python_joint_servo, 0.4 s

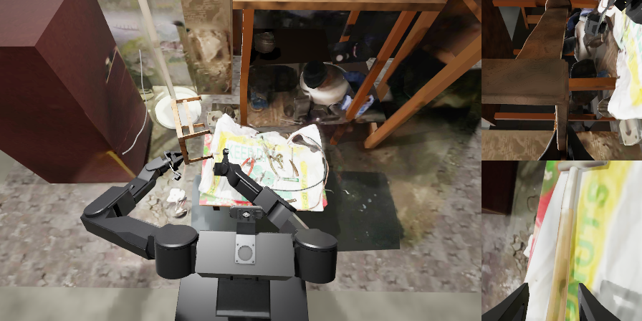R joints -37 -7 53 -66 -56 -35 45, 497 153 78, 39 51 -77, 21 -86 -47, 39. L joints 44 -62 -73 78 -17 27 37, 492 292 239, 58 -81 -1, -1 0 -100, 4. Camera -136 12 1262, 51 1 -86, 3 -100 0
right.servo_j([-0.644, -0.126, 0.929, -1.149, -0.979, -0.610, 0.783])
right.gripper.move(0.039)
left.servo_j([0.765, -1.075, -1.280, 1.367, -0.293, 0.475, 0.637])
left.gripper.move(0.004)

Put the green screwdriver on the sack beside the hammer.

right.servo_j([-0.668, 0.089, 0.988, -1.299, -1.006, -0.427, 0.869])
right.gripper.move(0.040)
left.gripper.move(0.000)
